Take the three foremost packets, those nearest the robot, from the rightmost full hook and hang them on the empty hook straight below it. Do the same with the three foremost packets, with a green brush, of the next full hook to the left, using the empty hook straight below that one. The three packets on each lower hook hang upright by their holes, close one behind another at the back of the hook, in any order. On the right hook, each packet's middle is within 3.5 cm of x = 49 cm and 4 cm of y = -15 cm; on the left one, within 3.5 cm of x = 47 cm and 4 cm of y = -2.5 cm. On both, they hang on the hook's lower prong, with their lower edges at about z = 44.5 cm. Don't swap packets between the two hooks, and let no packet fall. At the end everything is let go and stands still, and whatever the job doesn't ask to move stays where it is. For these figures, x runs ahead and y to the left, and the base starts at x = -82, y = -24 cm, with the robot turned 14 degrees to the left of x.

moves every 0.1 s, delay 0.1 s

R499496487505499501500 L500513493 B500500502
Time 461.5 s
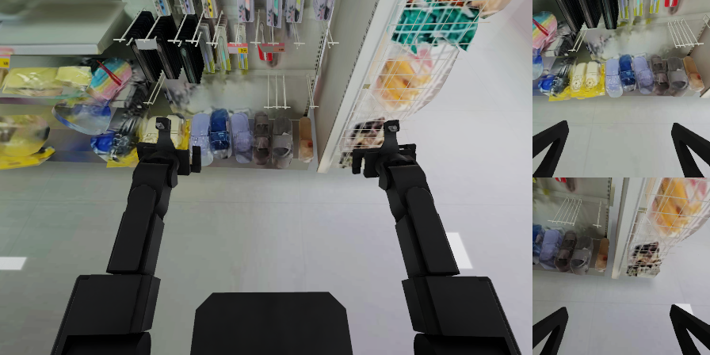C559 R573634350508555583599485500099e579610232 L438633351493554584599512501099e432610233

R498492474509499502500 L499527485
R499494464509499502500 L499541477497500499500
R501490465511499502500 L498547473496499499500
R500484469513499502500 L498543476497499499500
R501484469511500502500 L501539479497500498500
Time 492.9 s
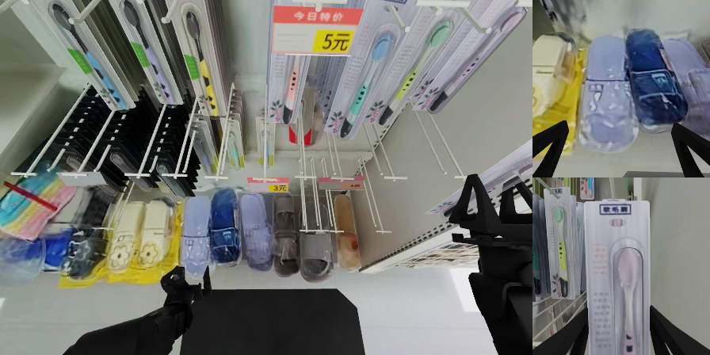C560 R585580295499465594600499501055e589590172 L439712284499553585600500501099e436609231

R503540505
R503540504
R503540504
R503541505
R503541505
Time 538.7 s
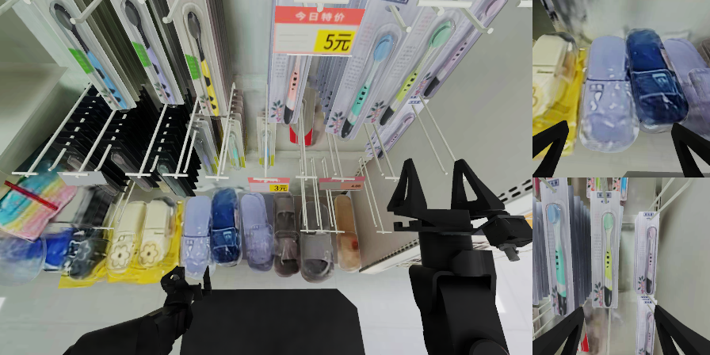C560 R559570297505470595600498494068e563599176 L439712284499553585600500501099e436609231

R482461516505499501500
R490470522504500501500
R493479522503501502500e503516541
R496489519502501503500e508511533
R494498518
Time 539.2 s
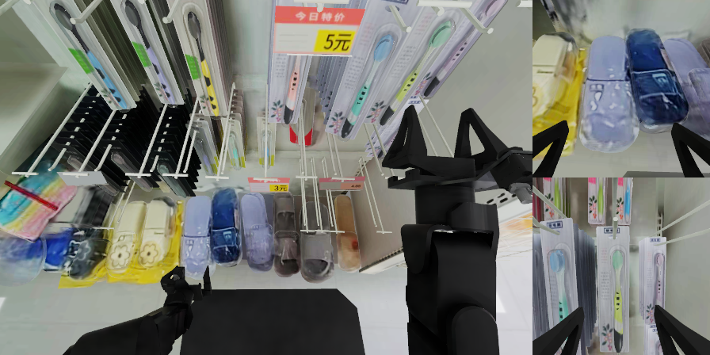C560 R553555306507466594600500493068e561607193 L439712284499553585600500501099e436609231

R499502517
R500501513
R500501511e511502514
R500501509e513502513
R496501509
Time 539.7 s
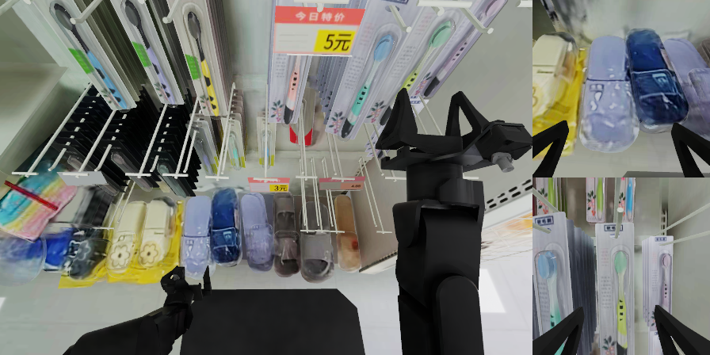C560 R553555313506465594600499493068e564610202 L439712284499553585600500501099e436609231

R499502508
R500501508
R500501507
R500501504e506500506
Re506500503
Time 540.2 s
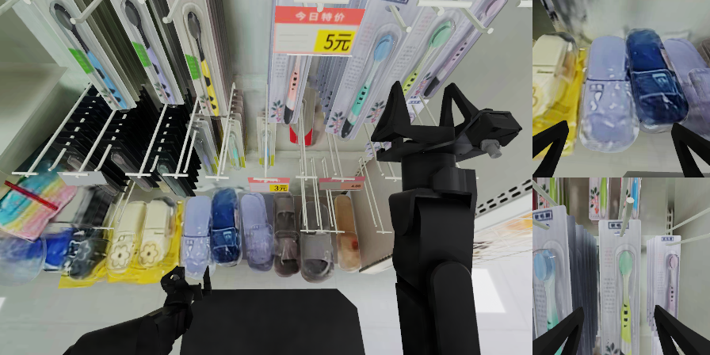C560 R552555316507466594600500493068e567610206 L439712284499553585600500501099e436609231

R498501500
hold
hold
hold
R501500514
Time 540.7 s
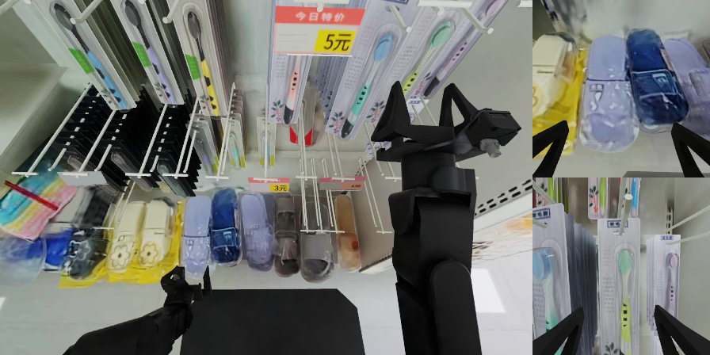C560 R552555316506466594600500493068e568610208 L439712284499553585600500501099e436609231

R502499527
R503498531
R504501527
R505504520
R505503515e507499515
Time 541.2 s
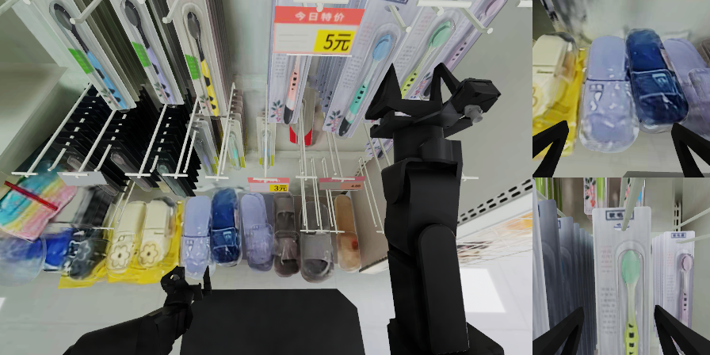C560 R552555327506466594600501494068e568611218 L439712284499553585600500501099e436609231

R504500508e507499509
R503501505
R500501502500500499478
R500501501500500499478
R500500500500500499488
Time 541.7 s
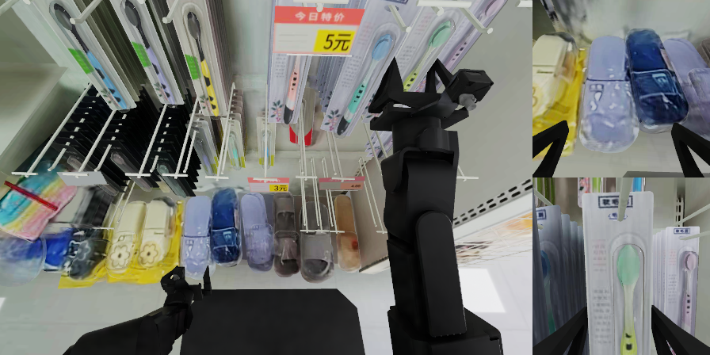C560 R553555330506466594600500493057e570611222 L439712284499553585600500501099e436609231

R500500500500500499492
R500500500500500499492
R500500500500500500492
R501497500
R502495499
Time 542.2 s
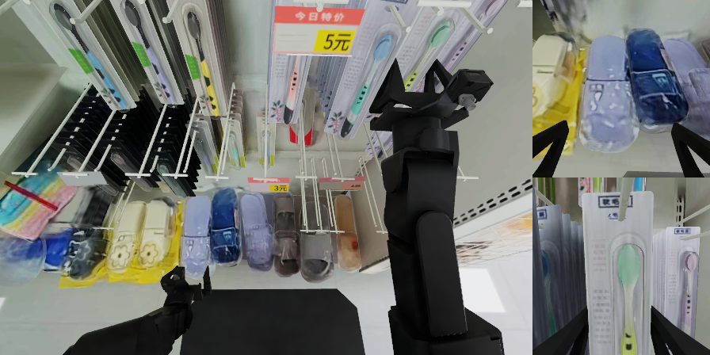C560 R553555330506466594600500494055e570611221 L439712284499553585600500501099e436609231

R503494489
R504495479
R503496466
R502498459
R501495461
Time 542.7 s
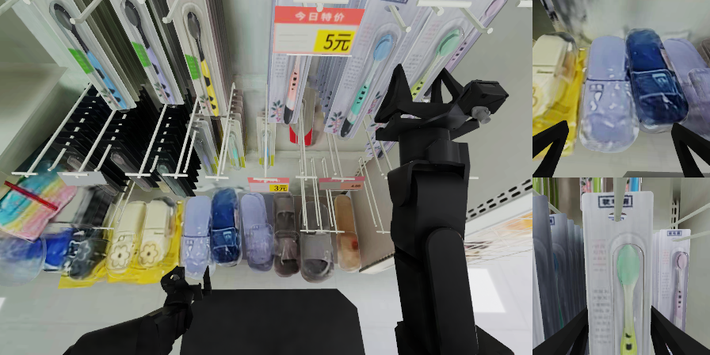C560 R554555323506467594600500494055e571610215 L439712284499553585600500501099e436609231

R501494461
R501494460
R501495460
R500497460
R501499460
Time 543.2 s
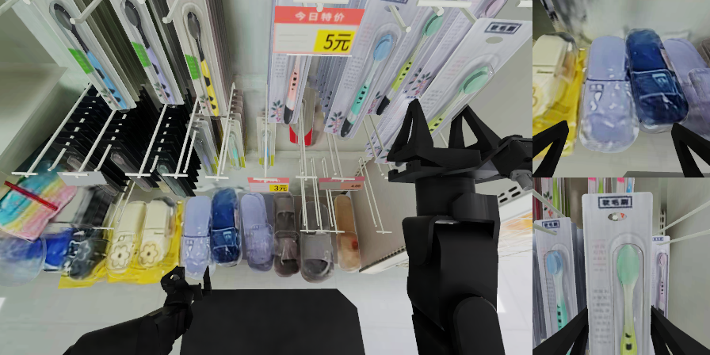C560 R554555306506467594600500494055e572607196 L439712284499553585600500501099e436609231

R501501468
R501514480500499500490
R501523487501498500490
R501531493497498499490
R502537499496499499490
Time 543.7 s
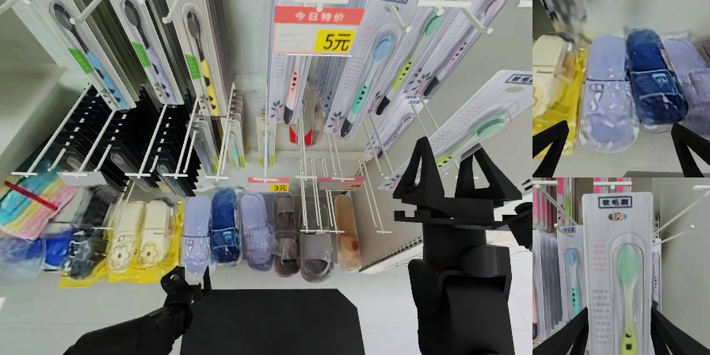C560 R554560294504464593600500496055e575600180 L439712284499553585600500501099e436609231

R503536502
R503543503497499499490
R503532502496499499490
R504531502497499499490
R504533501
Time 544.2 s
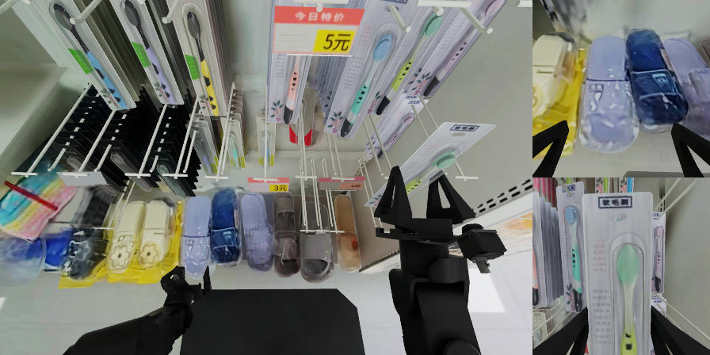C560 R554575295502465594600501498055e578597177 L439712284499553585600500501099e436609231

R505544503497499499490
R504531503497499499490
R505529503
R504530503500500500490
R505542505498499500490
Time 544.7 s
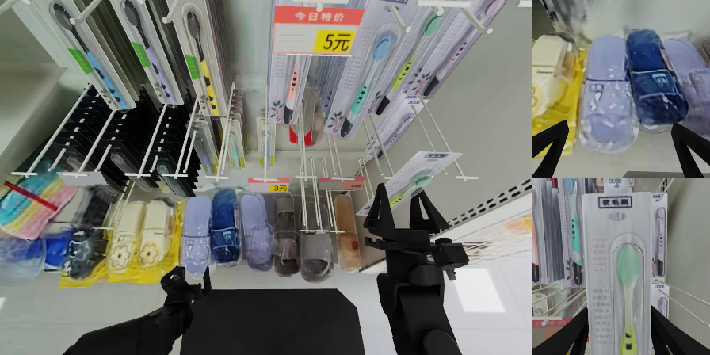C560 R554589295499465594600501501055e580597178 L439712284499553585600500501099e436609231

R505529503
R506528503
R505530503500499499490
R505539505
R505529504
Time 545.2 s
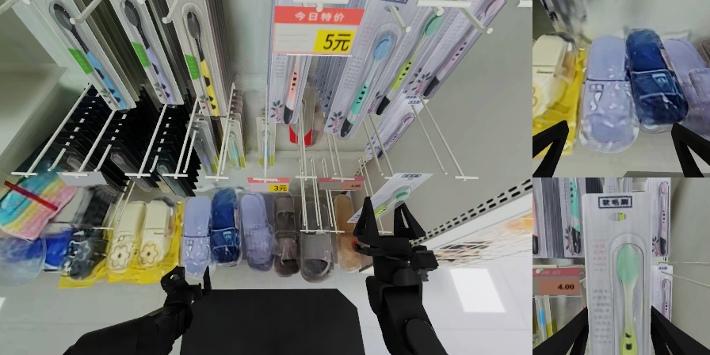C560 R554604297497465594600500504055e580599181 L439712284499553585600500501099e436609231

R504523503499500500490
R503519502
R504520503
R503517502499500500490
R502513501
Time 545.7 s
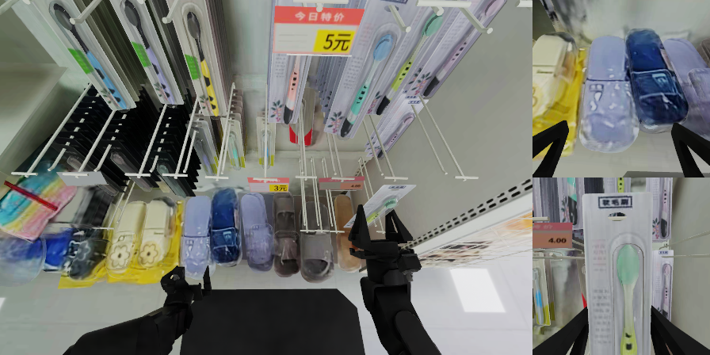C560 R555614298495466594600499505055e581600185 L439712284499553585600500501099e436609231

R502510501
R502509501500500501490
R502508502
R503508502
R503507501500500500490
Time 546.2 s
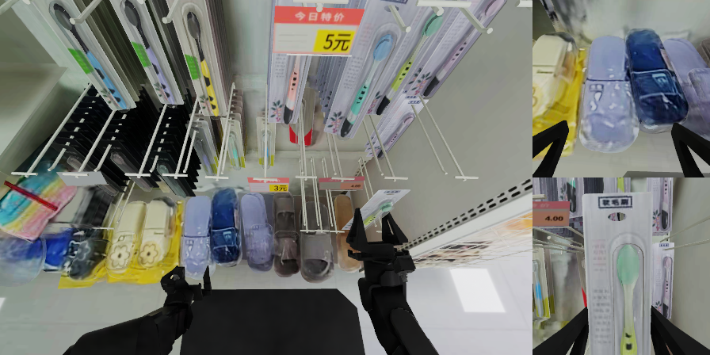C560 R556619298495466594600499505055e581601187 L439712284499553585600500501099e436609231

R502505501
R502502501
R502499501
R502499501
R502499501
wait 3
R502501511
R504502522
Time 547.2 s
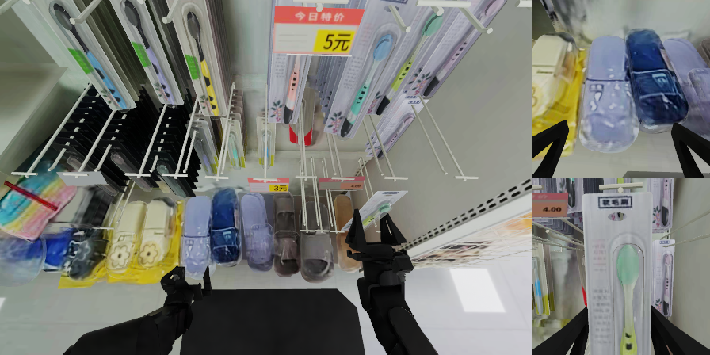C560 R556621299494466594600500506055e581602189 L439712284499553585600500501099e436609231

R503500528
R503500525
R502503520
R501504519
R500503526
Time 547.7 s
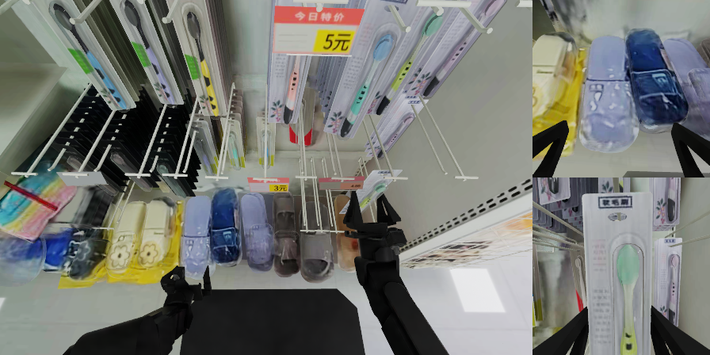C560 R556621310494465594600499506055e581605198 L439712284499553585600500501099e436609231

R499502534
R498501531
R497501531
R495503532
R495502531
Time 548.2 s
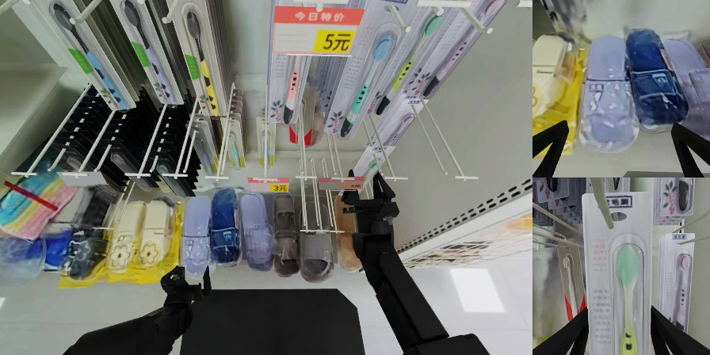C560 R557621325494466594600498506055e580608211 L439712284499553585600500501099e436609231

R493501532
R492504533
R492503531
R492503532
R491504533
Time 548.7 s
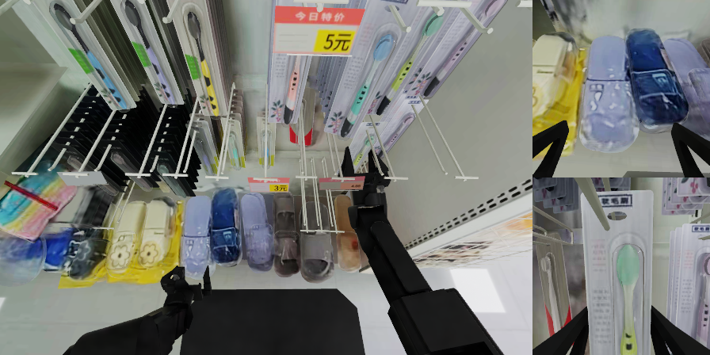C560 R558621341494465594600497505055e579609227 L439712284499553585600500501099e436609231

R491503531
R491503530
R490504527
R490503527
R490503519
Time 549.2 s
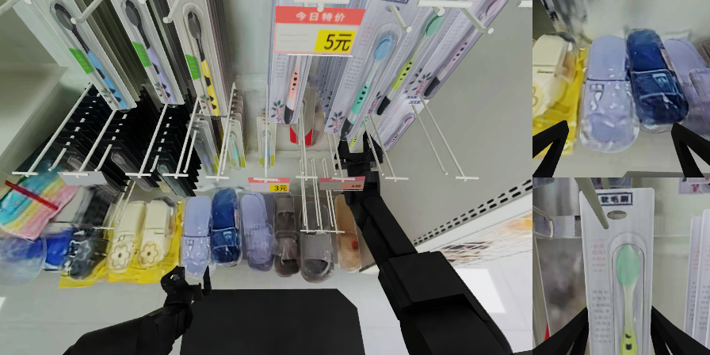C560 R558621356495465594600497505055e577607241 L439712284499553585600500501099e436609231

R490504514
R489504513
R489504512
R489503510
R489503508
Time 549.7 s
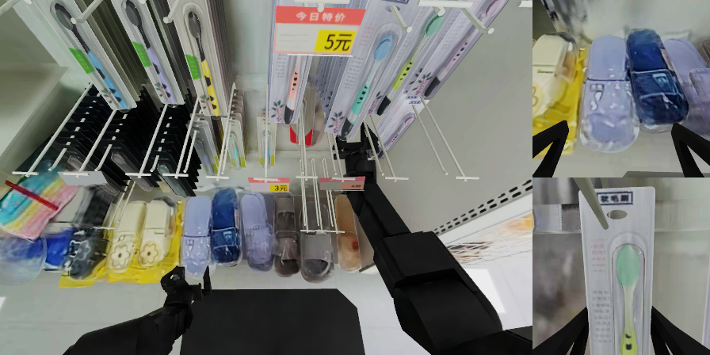C560 R558621364495465594600497505055e576606249 L439712284499553585600500501099e436609231

R489503507
R489503508
R489502508
R489502506
R489502502
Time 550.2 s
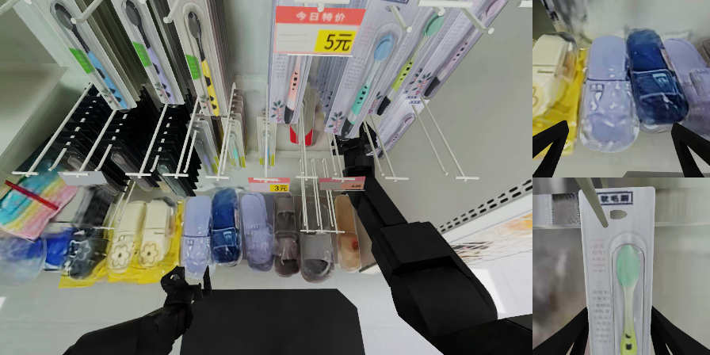C560 R558621367495466594600497505055e575604253 L439712284499553585600500501099e436609231

R489503500
R489503499
R489502499
R491501500
R494501499
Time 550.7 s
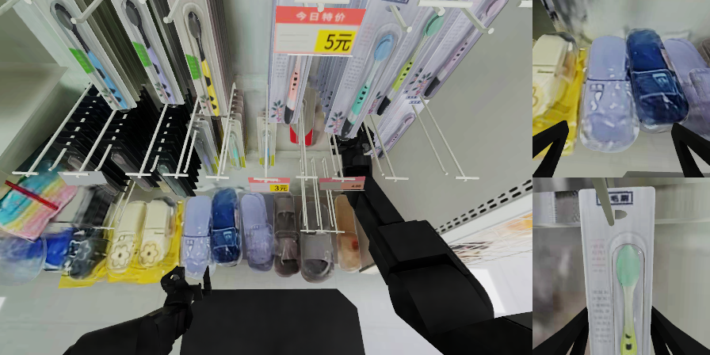C560 R556622368495466594600499505055e574604254 L439712284499553585600500501099e436609231

R498501500
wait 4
R499500503
R499500506
R500499505500500500515
R500498503500500500515
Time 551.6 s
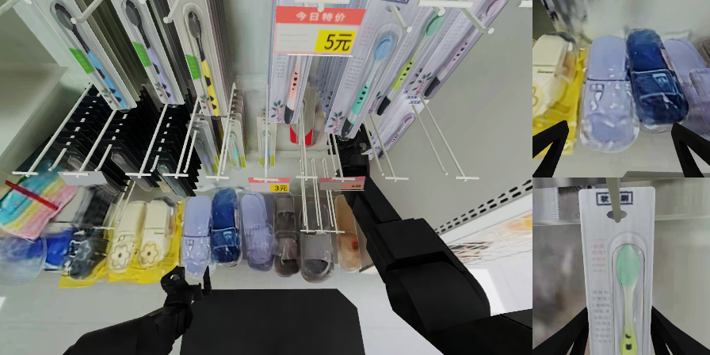C560 R555622369495466594600499505056e573604255 L439712284499553585600500501099e436609231

R500500500500500500512
hold
hold
hold
hold
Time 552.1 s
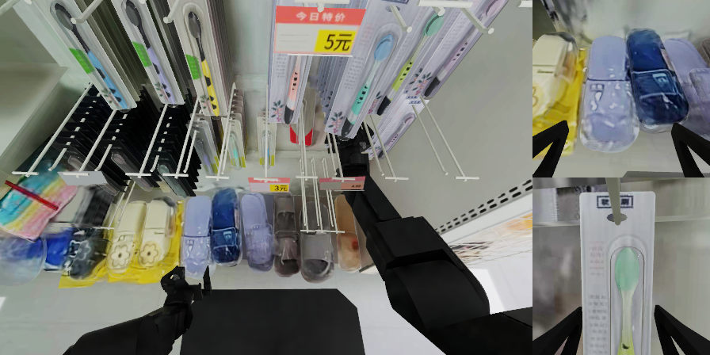C560 R555622369495466594600499505068e573604255 L439712284499553585600500501099e436609231

R501500485
R501500470
R502501458
R506500472
R508493477
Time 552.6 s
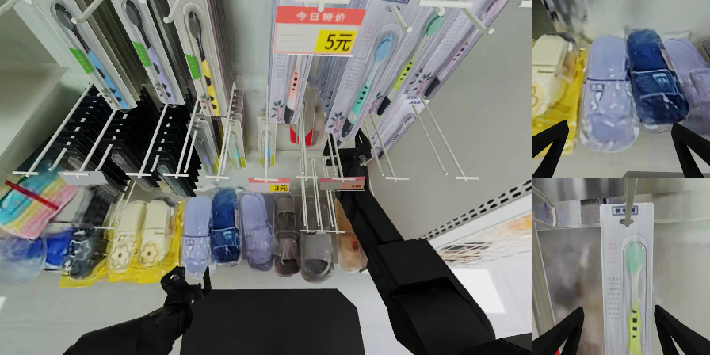C560 R552624358494468594600501506068e573607244 L439712284499553585600500501099e436609231

R509488473
R510493461
R512501471
R513497475
R513489474502501498500
